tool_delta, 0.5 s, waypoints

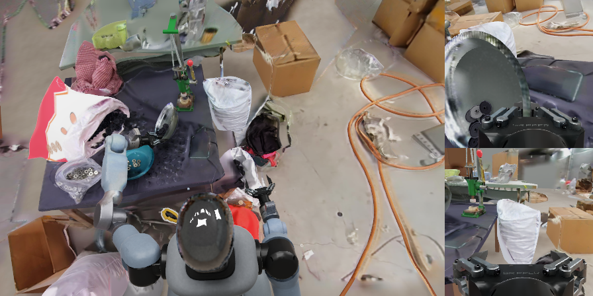R 144 1225 578, -19 24 95, 98 -3 20, 103. L -339 1242 825, 64 60 49, 47 20 -86, 13. Camera 1360, -2 85 52, 100 2 0

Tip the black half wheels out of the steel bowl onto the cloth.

L512467474504520470487
